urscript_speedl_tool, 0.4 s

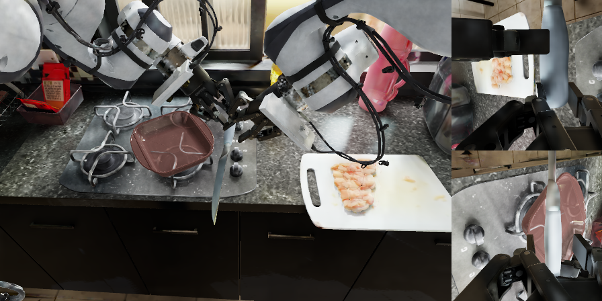R 5 513 570, -70 71 11, -70 -70 12, 46. L -7 521 626, 65 69 -32, -70 71 11, 29. Camera 713, -2 71 70, 100 3 0

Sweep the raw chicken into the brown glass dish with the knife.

speedl(in_tool([-0.001, -0.002, 0.027, 0.00, 0.00, 0.00]), a=5) # right
rq_move(122) # right
speedl(in_tool([0.000, 0.000, 0.000, 0.00, 0.00, 0.00]), a=5) # left
rq_move(255) # left
